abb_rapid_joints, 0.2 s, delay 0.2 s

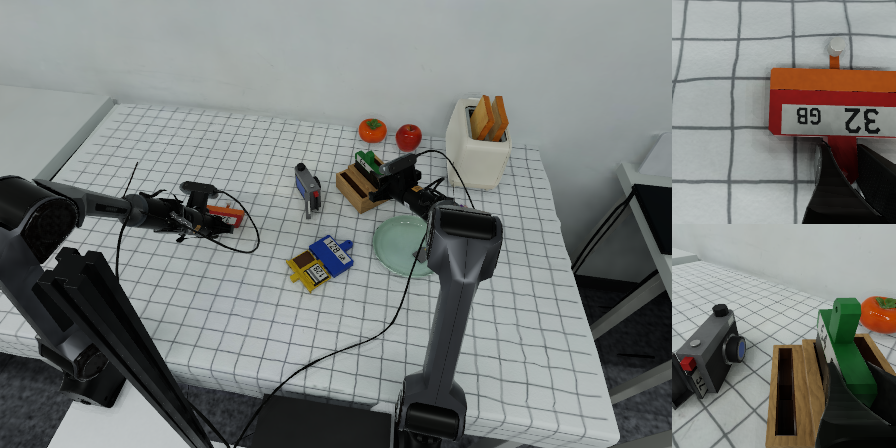R joints -3 126 -73 -61 -50 37, 541 -170 101, 72 64 -26, 67 -74 1, 18. L joints -17 102 -43 67 8 -80, 371 214 16, 53 -2 -85, -3 -100 0, 20. Camera -158 -172 766, 61 9 -78, 16 -99 1
T_ROB_R: MoveAbsJ [-2.8,126.3,-73.4,-60.9,-50.0,37.3], vmax, fine, tool0;
T_ROB_R: g_MoveTo 17.9;
T_ROB_L: MoveAbsJ [-16.7,101.8,-43.1,66.7,8.4,-80.4], vmax, fine, tool0;
T_ROB_L: g_MoveTo 19.6;

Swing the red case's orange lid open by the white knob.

T_ROB_R: MoveAbsJ [-2.8,127.1,-73.2,-60.5,-50.5,36.5], vmax, fine, tool0;
T_ROB_R: g_MoveTo 0.0;
T_ROB_L: g_MoveTo 0.0;
